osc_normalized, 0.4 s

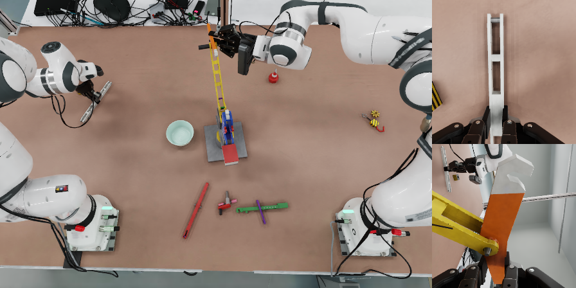R 604 52 326, 37 93 -7, 11 3 99, 26. L 523 621 14, 0 0 -100, -40 -92 0, 18. Camera -124 9 1060, 38 3 -93, 2 -100 -3

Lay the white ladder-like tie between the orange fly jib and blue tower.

[0.000, 0.000, 0.000, 0.000, 0.000, 0.000, 0.99, 0.016, -0.025, 0.254, 0.000, -0.011, -0.037, 0.99]
